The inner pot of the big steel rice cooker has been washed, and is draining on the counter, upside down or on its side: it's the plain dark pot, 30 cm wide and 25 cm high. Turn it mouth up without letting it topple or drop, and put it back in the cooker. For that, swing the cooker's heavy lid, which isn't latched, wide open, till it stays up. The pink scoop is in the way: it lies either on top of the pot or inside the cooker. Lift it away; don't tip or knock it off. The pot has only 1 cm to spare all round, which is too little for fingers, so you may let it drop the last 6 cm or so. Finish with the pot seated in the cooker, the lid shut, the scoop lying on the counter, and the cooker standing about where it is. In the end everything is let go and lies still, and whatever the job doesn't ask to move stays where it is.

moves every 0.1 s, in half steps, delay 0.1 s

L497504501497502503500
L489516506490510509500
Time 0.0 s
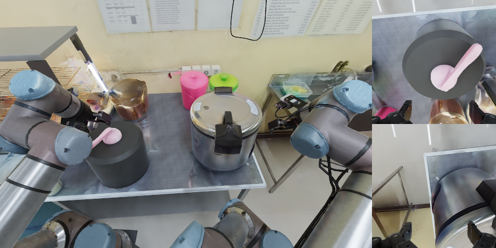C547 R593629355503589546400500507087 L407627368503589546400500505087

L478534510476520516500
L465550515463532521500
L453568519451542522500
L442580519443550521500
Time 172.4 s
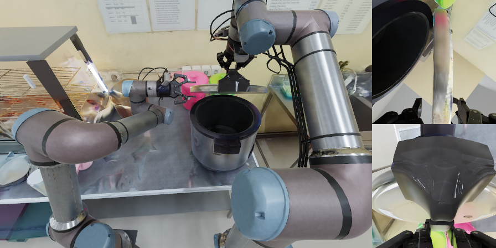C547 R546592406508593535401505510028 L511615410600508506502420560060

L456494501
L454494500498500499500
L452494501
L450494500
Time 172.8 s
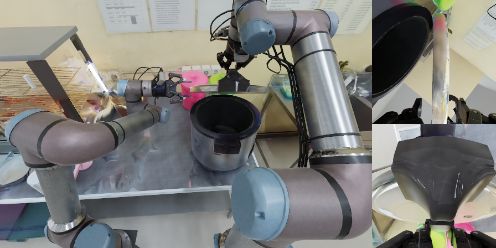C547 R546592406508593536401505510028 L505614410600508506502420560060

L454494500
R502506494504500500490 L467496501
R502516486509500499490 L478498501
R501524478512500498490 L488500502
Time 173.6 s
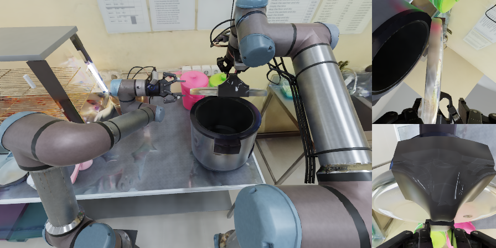C547 R546595403509591541401505510028 L499613410600507506502421561060

R500536470516500498490
R500536470516500498490
R501538472517500496490
R501538472517500496490
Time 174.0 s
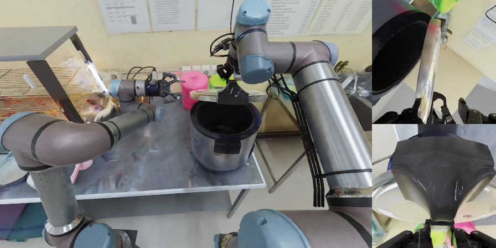C547 R546599399509588547401505510028 L499614410600507506502421561060

R501540472517500496490
R502540470517500496490
R503538473516500498490
R503538473516500498490
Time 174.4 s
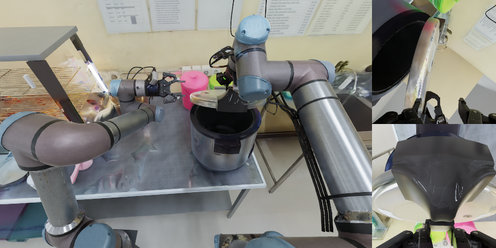C547 R546603395510584553401505510028 L499614410600507506502421561060

R504540476516500498490
R504540476516500498490
R504542476517500496490
R504542476517500496490
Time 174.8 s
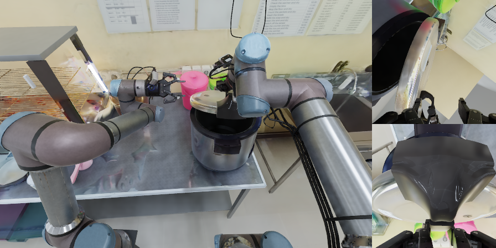C547 R545607392510581558401505510028 L499614410600507506502421561060

R504544476517500496490
R503542477517500496490
R505542478516500498490
R504542480516500498490
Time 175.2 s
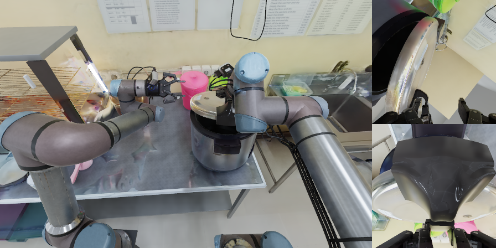C547 R545613389510576565401505510028 L499614410600507506502421561060

R504544480516500498490
R506544481516500498490
R506544481517500496490
R506544481517500496490
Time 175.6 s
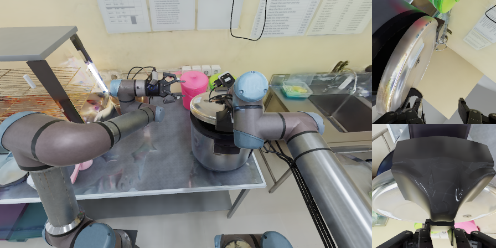C547 R545618386510571570401505510028 L499614410600507506502421561060

R505544483515502496490
R505544483516502498490
R506544485516502498490
R506544485516502498490
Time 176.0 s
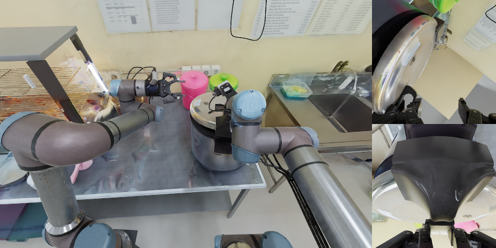C547 R545623384510566574401505510028 L499614410600507506502421561060

R506544485516500498490
R506544485517500496490
R506544485517500496490
R508542486517500496490
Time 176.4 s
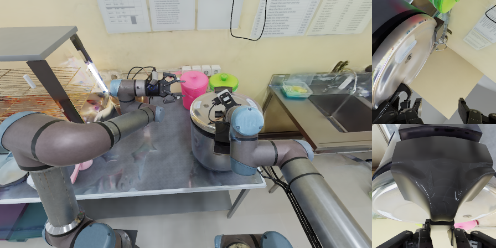C547 R545628382511562578401505510028 L499614410600507506502421561060

R507532490512502497540
R507520494510502498540
R506510496505502498540
R505510498503502499540
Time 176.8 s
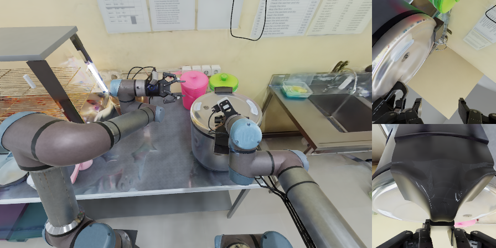C547 R546632381511556582401505510030 L499614410600507506502421561060

R501508498500500500537
R498502499500500500520
hold
hold
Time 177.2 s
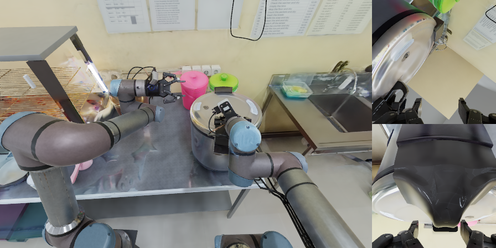C547 R546633381512555582401506511068 L499614410600507506502421561060

hold
hold
hold
hold
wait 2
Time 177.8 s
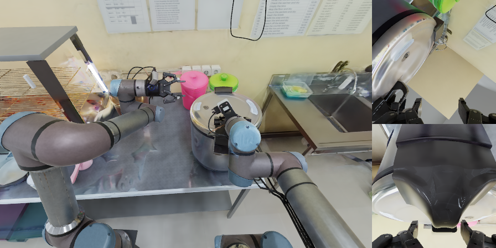C547 R546633380512556582401506511069 L499614410600507506502421561060

R499492491
R499486482
R497480472
R495476467
R495476465
R495478465
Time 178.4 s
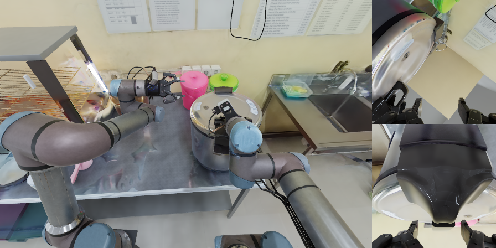C547 R546631378512556582401506511069 L499614410600507506502421561060

R496480470
R497482472
R496484474
R497484477
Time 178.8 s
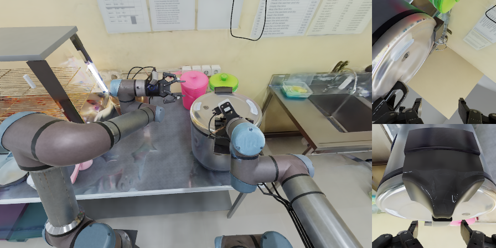C547 R545629374512556582401506511069 L499614410600507506502421561060

R497486477
R498486480
R497488481
R498488484
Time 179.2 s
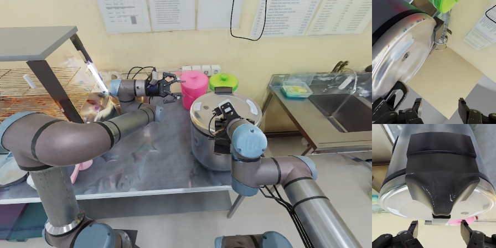C547 R545627371512556582401506511069 L499614410600507506502421561060

R497490486
R499492487
R498492488
R498492488
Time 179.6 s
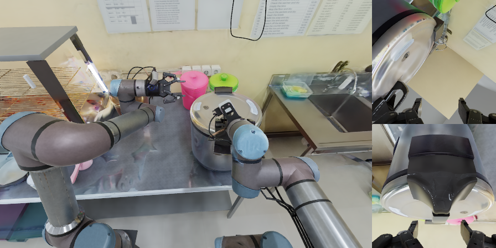C547 R545626370512556582401506511069 L499614410600507506502421561060

R499494491
R499494491
R499494491
R499494491
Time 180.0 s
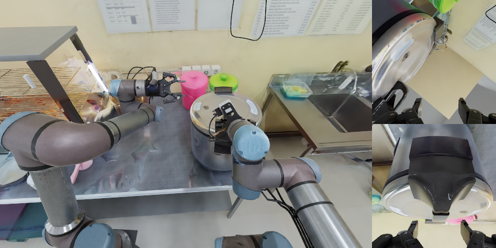C547 R544625369512556582401506511069 L499614410600507506502421561060

R499494493
R499496493
R499496493
R499496493
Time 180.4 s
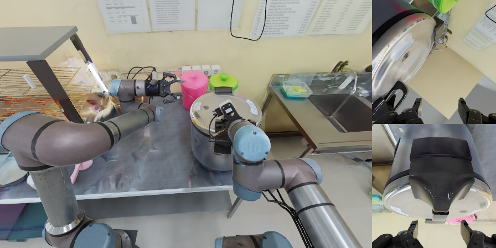C547 R544624368512556582401506511069 L499614410600507506502421561060

R499496493
R499494493
R499494493
R501496494
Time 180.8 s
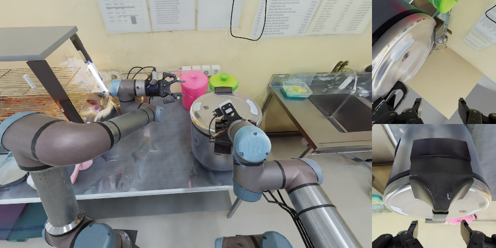C547 R544624367512556582401506511069 L499614410600507506502421561060

R500498496
hold
hold
hold
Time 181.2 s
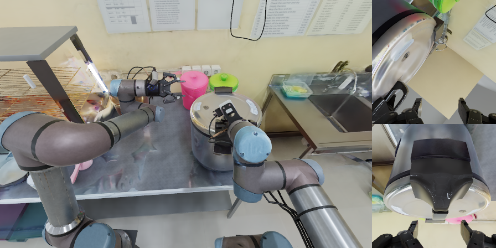C547 R544624366512555582401506511069 L499614410600507506502421561060

hold
hold
hold
hold
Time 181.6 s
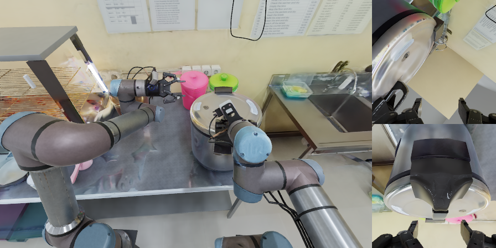C547 R544623366512555582401506511069 L499614410600507506502421561060

hold
hold
hold
hold
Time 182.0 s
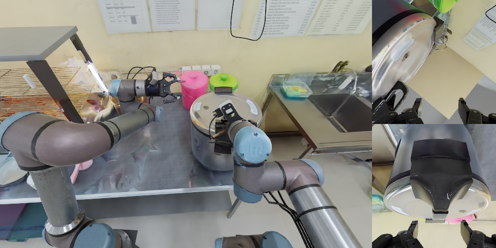C547 R544624366512555582401506511069 L499614410600507506502421561060

hold
hold
hold
hold
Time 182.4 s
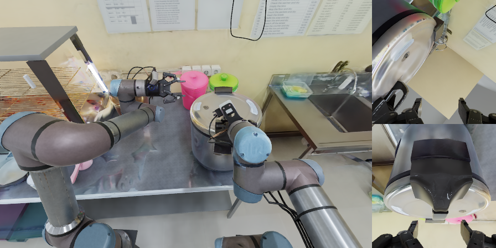C547 R544624366512555582401506511069 L499614410600507506502421561060

done
